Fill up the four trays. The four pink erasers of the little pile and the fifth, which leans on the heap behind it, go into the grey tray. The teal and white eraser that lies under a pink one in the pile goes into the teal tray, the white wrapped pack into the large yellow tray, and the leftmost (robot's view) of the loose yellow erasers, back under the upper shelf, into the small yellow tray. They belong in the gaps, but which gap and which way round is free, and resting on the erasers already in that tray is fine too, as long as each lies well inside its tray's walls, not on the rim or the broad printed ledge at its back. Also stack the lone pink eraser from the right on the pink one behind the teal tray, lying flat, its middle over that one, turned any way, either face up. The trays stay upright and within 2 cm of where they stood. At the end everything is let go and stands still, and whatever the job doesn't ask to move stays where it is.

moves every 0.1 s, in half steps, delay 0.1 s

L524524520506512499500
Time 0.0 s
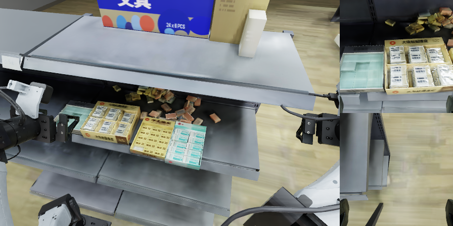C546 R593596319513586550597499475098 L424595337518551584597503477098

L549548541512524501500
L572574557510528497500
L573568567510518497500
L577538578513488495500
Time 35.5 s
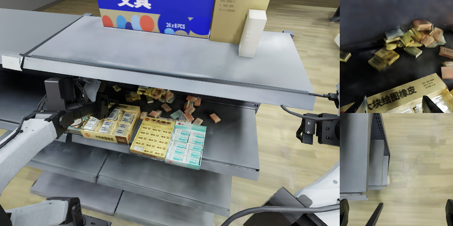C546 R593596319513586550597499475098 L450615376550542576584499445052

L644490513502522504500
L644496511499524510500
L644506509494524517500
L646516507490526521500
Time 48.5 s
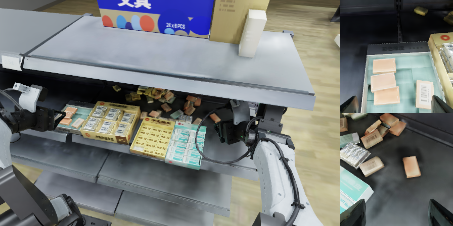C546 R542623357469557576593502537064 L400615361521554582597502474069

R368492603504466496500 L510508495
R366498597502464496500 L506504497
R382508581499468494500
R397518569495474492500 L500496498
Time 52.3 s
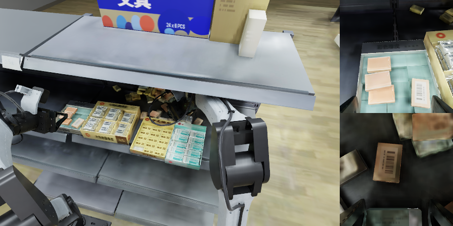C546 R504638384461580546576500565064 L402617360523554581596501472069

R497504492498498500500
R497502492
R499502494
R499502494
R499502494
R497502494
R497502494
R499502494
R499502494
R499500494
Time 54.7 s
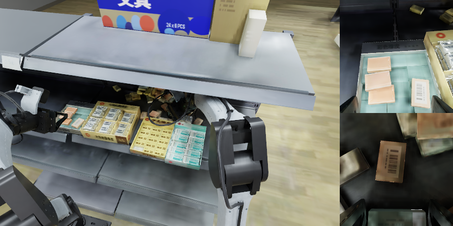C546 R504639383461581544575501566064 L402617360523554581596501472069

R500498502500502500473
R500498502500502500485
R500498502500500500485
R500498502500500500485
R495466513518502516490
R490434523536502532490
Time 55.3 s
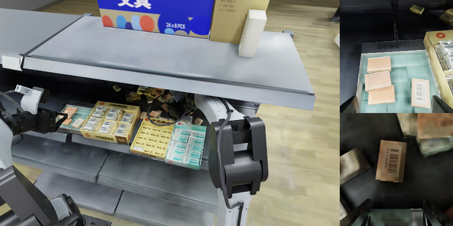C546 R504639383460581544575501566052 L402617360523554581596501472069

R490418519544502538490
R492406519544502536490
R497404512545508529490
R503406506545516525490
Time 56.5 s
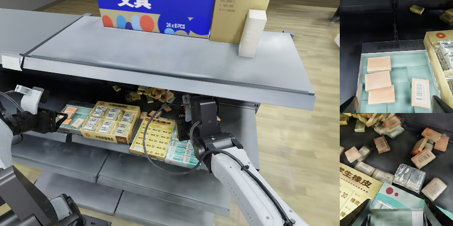C546 R514620354484557581598501518052 L402617360523554581596501472069

R531578452435530491490
R509558475443512496490
R502538500466506498490
R501526514484504498490
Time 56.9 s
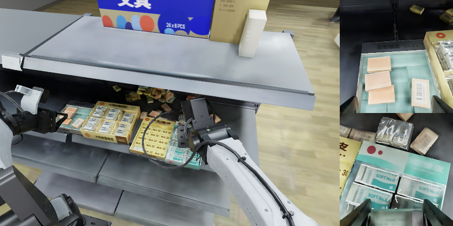C546 R517629346496578563600501505052 L402617360523554581596501472069

R504516516494504497490
R504506518
R502500518
R502496518
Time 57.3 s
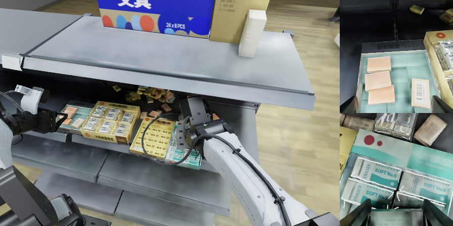C546 R517633346497581558600500505052 L402617360523554581596501472069

R502496518
R504496518
R503498514
R503498510
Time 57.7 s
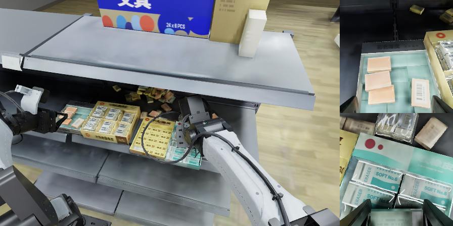C546 R516632347497582558600500505052 L402617360523554581596501472069

R505498508
R505496508
R505496506
R502498504
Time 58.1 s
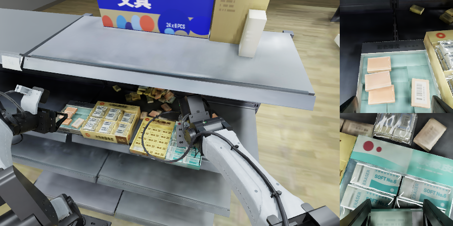C546 R517632348498581558600500504052 L402617360523554581596501472069

hold
hold
hold
hold
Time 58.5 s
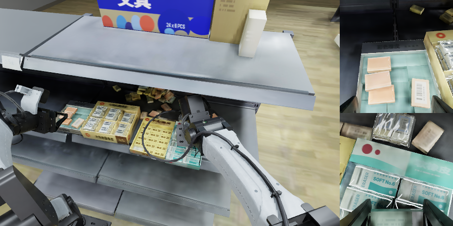C546 R517632348498581559600500503052 L402617360523554581596501472069

hold
R500500498500500500514
R500500500500500500511
R500500498500500500508
R500500498
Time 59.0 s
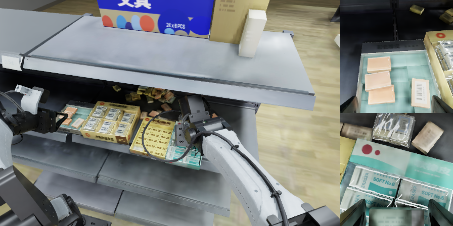C546 R517632348498581559600500503063 L402617360523554581596501472069

hold
hold
R498470500512500499500
R498438502524498497500
R500416516546502499500
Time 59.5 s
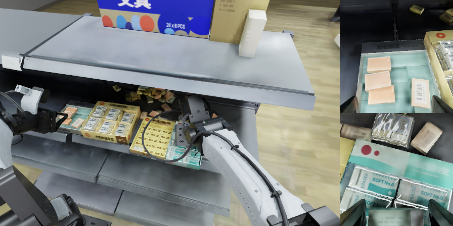C546 R517631348499580560600499503063 L402617360523554581596501472069

R495404531566504501500
R495434551555512502500
R495468567536518500500
R497508585508524499500
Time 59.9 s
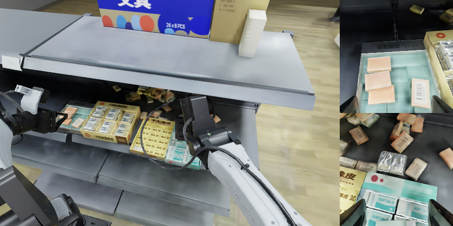C546 R517620353501562578600500499063 L402617360523554581596501472069

R497536589486528501500
R493546583472524505500
R489558568463520508500
R493560547460512506500
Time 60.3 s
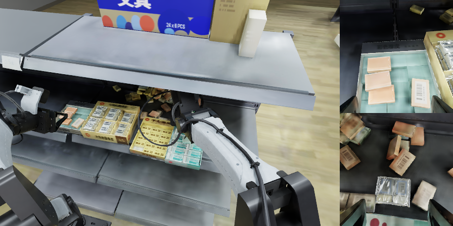C546 R515625368510567574599499488063 L402617360523554581596501472069

R496560535462508506500
R499544508472502505500
R497530492480500504500
R496518482488498503500
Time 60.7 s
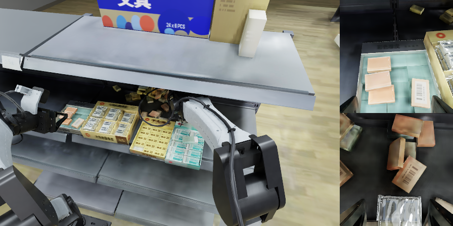C546 R515631376512576564598499482063 L402617360523554581596501472069

R497512488492498503500
R497510492494498503500
R497510492494498501500
R497508492
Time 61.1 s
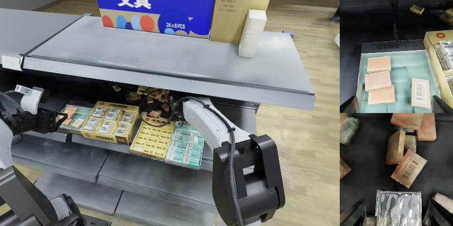C546 R514632375511578562598499482063 L402617360523554581596501472069

R497506494
R498504498
hold
hold
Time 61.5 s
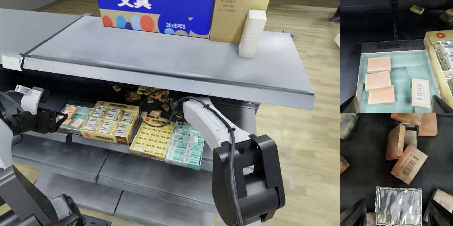C546 R514633374511579560599499483063 L402617360523554581596501472069

hold
R498506502496498500500
R498512504494498503500
R498518504490496503500
R500520502488496503500
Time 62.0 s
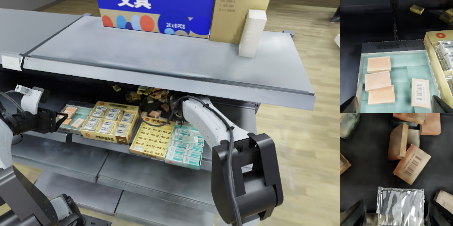C546 R514633374510580559599500483063 L402617360523554581596501472069

R502514500492496501500
R502512502
R503510506
R503514512
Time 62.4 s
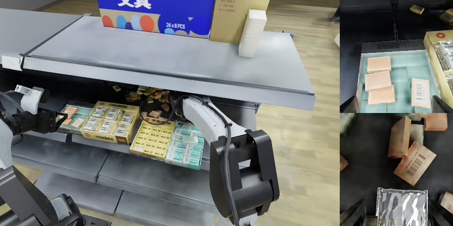C546 R514636375509582556599501484063 L402617360523554581596501472069

R503510512
R505514512500500498500
R505518512
R500500500
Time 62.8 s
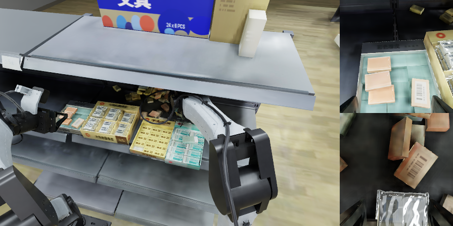C546 R514637376509583556599501484063 L402617360523554581596501472069

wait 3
R510494497504502498500
R519488494505502493500
R514492497504502496500
R510496499502502498500
R508496499
R508496499
R508496499
R508496499
R508496499
R506496497
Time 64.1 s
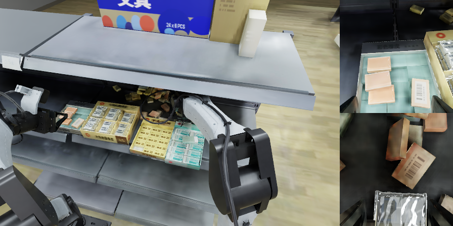C546 R514637376509583556599500484063 L402617360523554581596501472069

R504496498
R502496498
R502494498
R500494500
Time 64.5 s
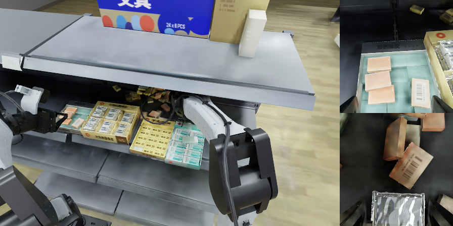C546 R515637376510583555599500483063 L402617360523554581596501472069

R500494500
R500494500
hold
hold
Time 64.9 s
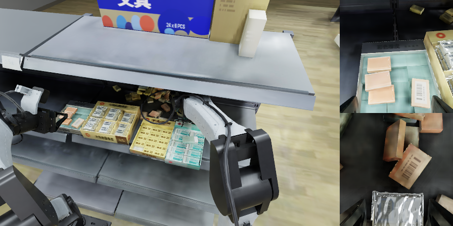C546 R515636376510582556599500483063 L402617360523554581596501472069

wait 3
R498508502
R496512504
R496518504498498500500
R496516504
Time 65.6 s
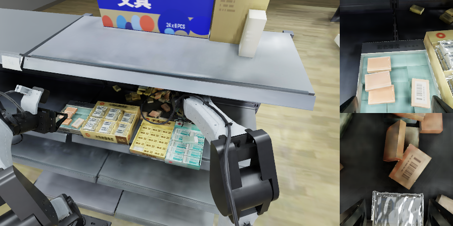C546 R515636376510582556599500483063 L402617360523554581596501472069

R497520506
R497526508
R499524506
R500520504494502501500
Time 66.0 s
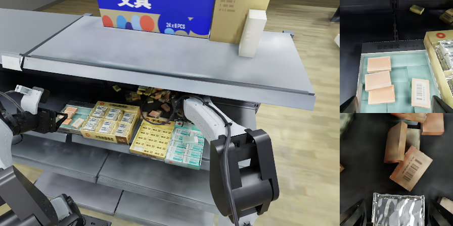C546 R515636376510581557599500484063 L402617360523554581596501472069

R500518504494502501500
R500518504494500501500
R500518504494500501500
R500518504494500501500
R498518504494500501500
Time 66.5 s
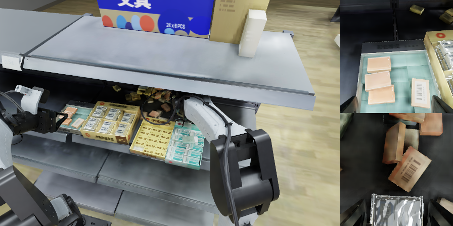C546 R515636376510581557599500483063 L402617360523554581596501472069

R496518502494500501500
R496516502
R496510502
R496502502
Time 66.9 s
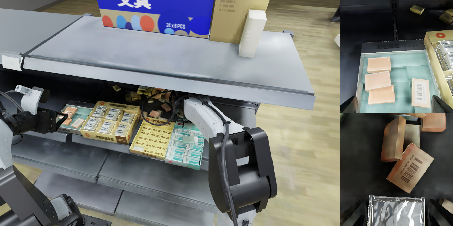C546 R515639376510583555599499483063 L402617360523554581596501472069

R496498502
hold
hold
hold
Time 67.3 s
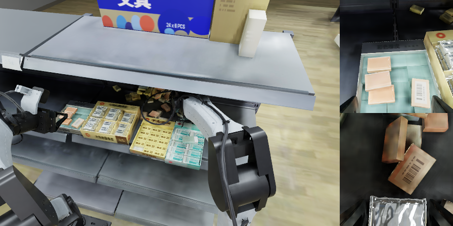C546 R515639377510583555599499484063 L402617360523554581596501472069

hold
R500500500500500502474
R500500500500500502474
R500500500500500500487
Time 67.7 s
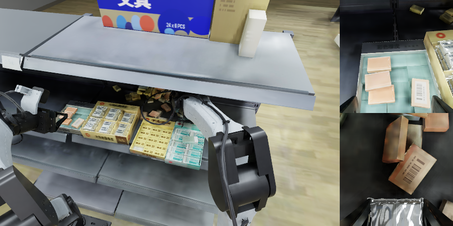C546 R515639377510583555599499484051 L402617360523554581596501472069

R500500500500500500487
R500500500500500500487
R498474502512500497490
R498448504523500493490
R497426508539498492490
R497404510551498491490
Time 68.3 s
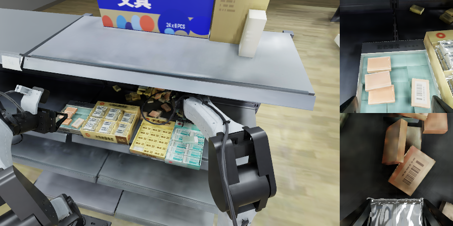C546 R515638377510581557599500483050 L402617360523554581596501472069

R475390513560484496490
R455386515566474499490
R432394507566456499490
R414400501566442499490
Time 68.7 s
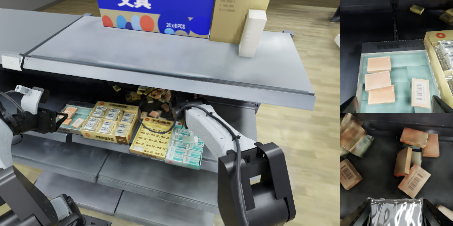C546 R512627377506566575600502491050 L402617360523554581596501472069

R401410494562430501490
R394418489557424504490
R386428486547420505490
R378436485539414506490
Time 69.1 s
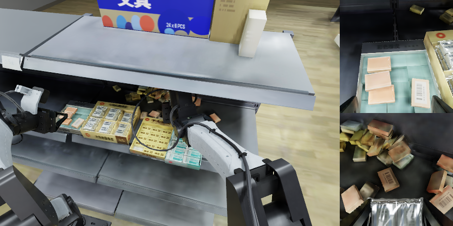C546 R501622376480549585598502522050 L402617360523554581596501472069

R375440477535412508490
R374450471529410509490
R378462465521410510490
R379466461517410510490
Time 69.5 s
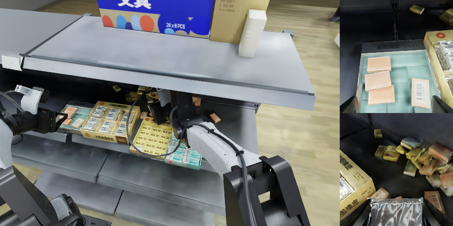C546 R484618374446539574581502558050 L402617360523554581596501472069

R381464456515410510490
R384468452511410509490
R392486449504412502490
R400502444498416496490
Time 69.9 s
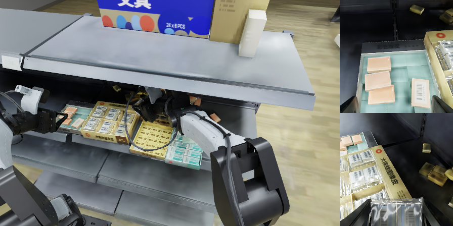C546 R468615372419534548552502585050 L402617360523554581596501472069

R424528452492432481490
R447550457489448469490
R467550473492468467490
R478546486495482470490
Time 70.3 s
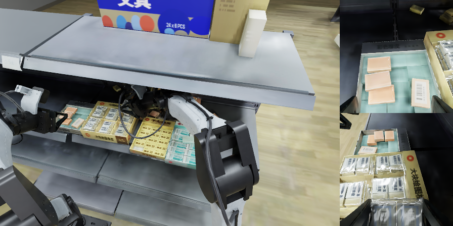C546 R457616371412542522525501597050 L402617360523554581596501472069

R489534489498490480490
R495522490499494488490
R497514488499496492490
R495506490
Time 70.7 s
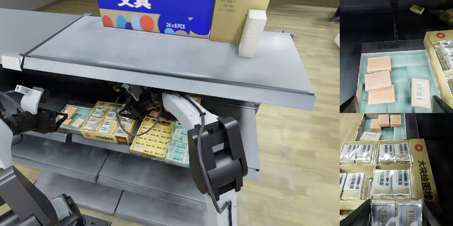C546 R455621370415550517520501598050 L402617360523554581596501472069

R493502493
R491500493
R491500495
R494500497
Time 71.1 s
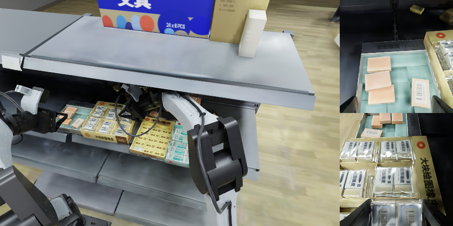C546 R455621369416552516520501598050 L402617360523554581596501472069

hold
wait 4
R502506500500500498490
R504512500499500494490
R504512500499500494490
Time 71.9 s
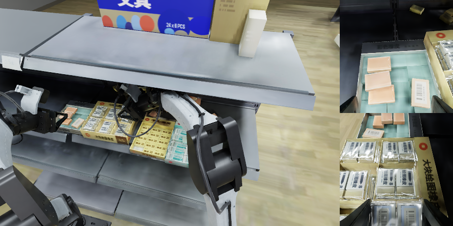C546 R455622369416552516519500598050 L402617360523554581596501472069

R504514500499500492490
R502516500497500490490
R500514500499500490490
R500514498499500490490
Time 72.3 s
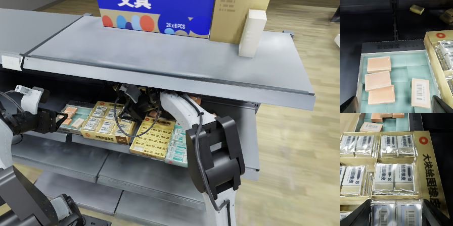C546 R455624369418555516519500598050 L402617360523554581596501472069

R500510496497500494490
R498502496498498500490
hold
hold
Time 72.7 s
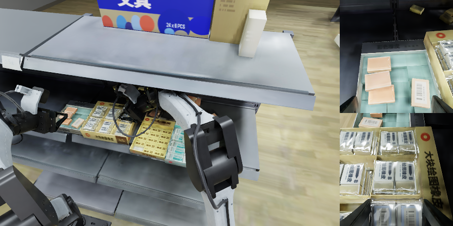C546 R455625369420557515519500598050 L402617360523554581596501472069

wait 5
R498498498500500502514
R498500498500500500510
R498500500500500500508
hold
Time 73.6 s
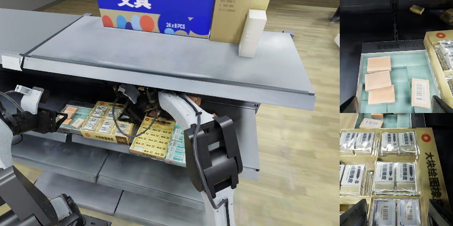C546 R455625369419557515518500598061 L402617360523554581596501472069

hold
hold
R500460502504500520500
R502422502510500541500
R516410500511502549500
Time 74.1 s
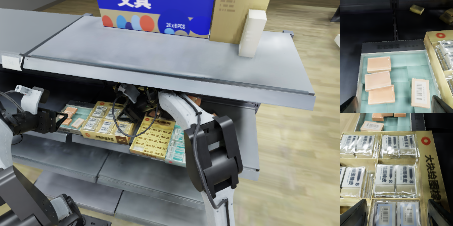C546 R454624369417554515517500598061 L402617360523554581596501472069

R532396501513506551500
R574416512517522530500
R607452519513534511500
R642488515506544495500
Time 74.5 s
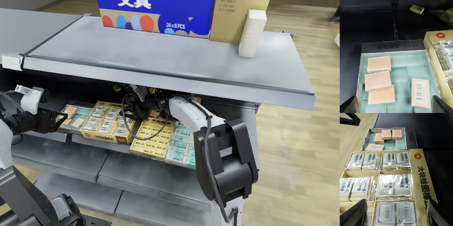C546 R460617369410538520522502597061 L402617360523554581596501472069

R662514513498550484500
R676522509494554481479
R678522507494554479479
R678520507494554481489
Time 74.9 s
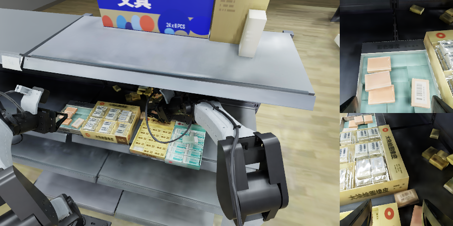C546 R484619371418542540545502589046 L402617360523554581596501472069

R677522503492554481500
R678524505490554481500
R678526507488552481500
R672532506486550481500
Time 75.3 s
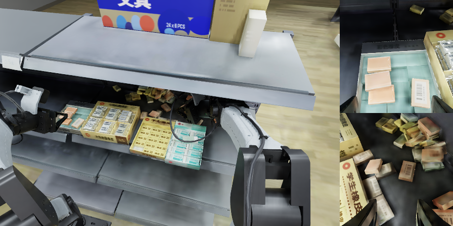C546 R512622373435549558567502574041 L402617360523554581596501472069

R667536504484548480500
R641544499480542478500
R622550497473536477500
R585550501474526479500
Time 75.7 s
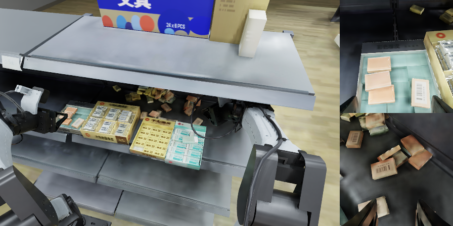C546 R537627375453558567583502556041 L402617360523554581596501472069

R557548504474516481500
R534534498482510484500
R526520495489508487500
R519510490493506491500
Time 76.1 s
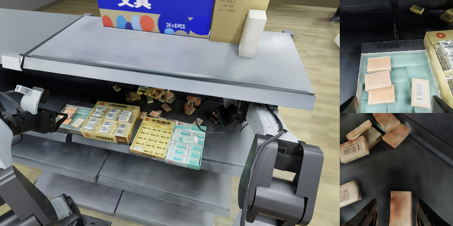C546 R544633376462567563586502550041 L402617360523554581596501472069

R515504494495506492500
R513502495497504492500
R514502497497504494500
R512500497499504494500
